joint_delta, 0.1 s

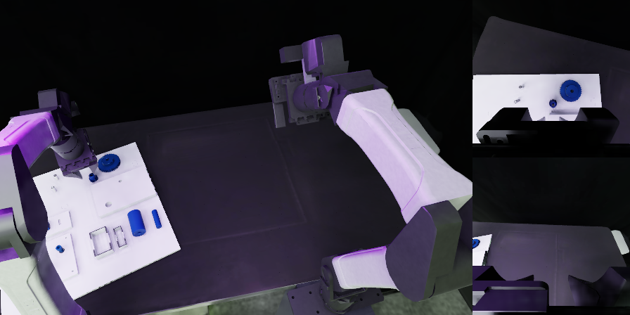R joints 0 72 70 -40 0 0, 336 -249 222, 74 1 -67, 0 -100 -1, 73. L joints 1 112 86 -39 -5 -11, 428 260 65, 42 9 -90, 21 -98 0, 30. Camera -131 8 719, 61 -16 -78, -25 -97 0

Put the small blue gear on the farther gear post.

R500500500500500500501 L495513511499495492499
